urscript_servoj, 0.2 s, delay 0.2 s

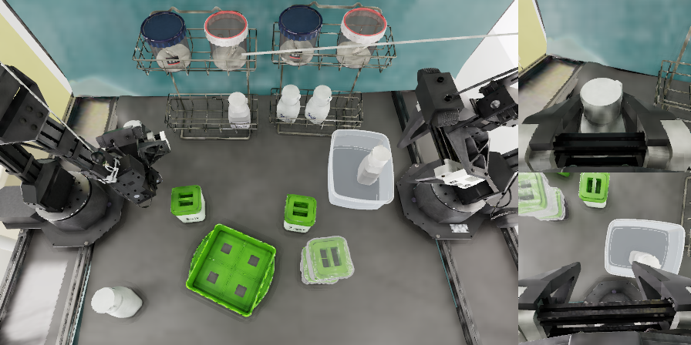R joints 12 -47 36 -5 77 12, -19 -260 269, 0 42 -91, 100 -1 -1, 62. L joints -4 12 62 65 88 -163, 179 324 103, 93 33 -16, 33 -94 -3, 38. Camera -258 -1 701, 45 0 -89, -2 -100 -1
servoj([0.2063, -0.8136, 0.6248, -0.0898, 1.3404, 0.2106]) # right
rq_move(3) # right
servoj([-0.0619, 0.2143, 1.0739, 1.1428, 1.5421, -2.8459]) # left
rq_move(101) # left

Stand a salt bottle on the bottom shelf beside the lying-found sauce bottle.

rq_move(0) # right
servoj([-0.0658, 0.0372, 1.0568, 1.1294, 1.6103, -2.6923]) # left
rq_move(146) # left
